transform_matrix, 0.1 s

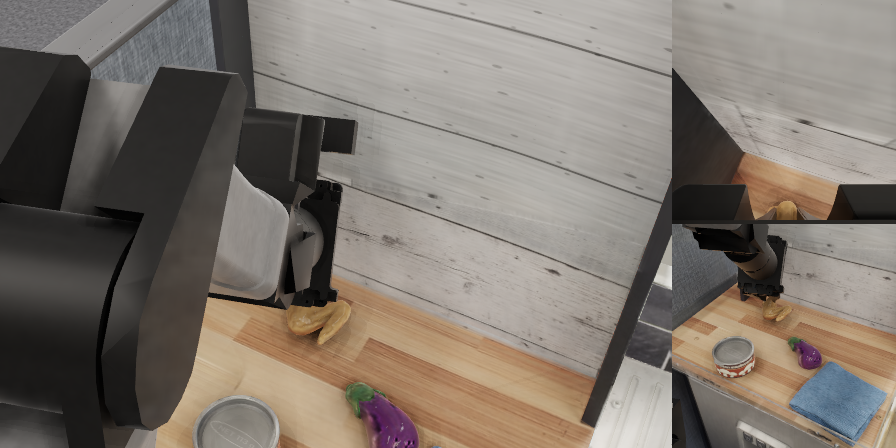R 395 119 30, 70 23 -68, 30 -95 -1, 15. Camera -35 -141 612, 62 32 -71, 46 -89 0
matrix: 0.647 0.305 0.699 0.395 0.203 -0.952 0.227 0.119 0.735 -0.005 -0.678 0.030; gripper: 0.015

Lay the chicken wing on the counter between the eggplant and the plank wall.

matrix: 0.677 0.298 0.673 0.387 0.209 -0.955 0.212 0.116 0.706 -0.003 -0.708 0.017; gripper: 0.000
